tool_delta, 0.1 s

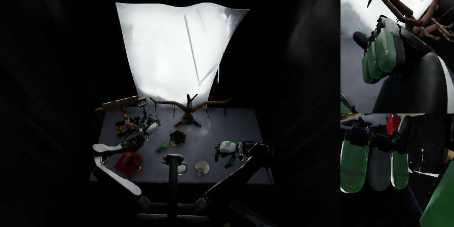R 304 1134 400, -53 48 -70, 76 -8 -64, 50, tips 37 111 70, 42 35 76, 23 75 5, 37 73 -8, 46 76 -27. L -159 1118 719, -22 39 90, 95 -13 29, 38, tips 20 -104 83, 22 -41 84, 17 -74 18, 35 -74 8, 51 -73 -3. Camera 1291, 0 83 56, 100 0 0

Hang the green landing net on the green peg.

R500500500500500500507t500500500i500500500 L500499473500499499507t500501500i500499500
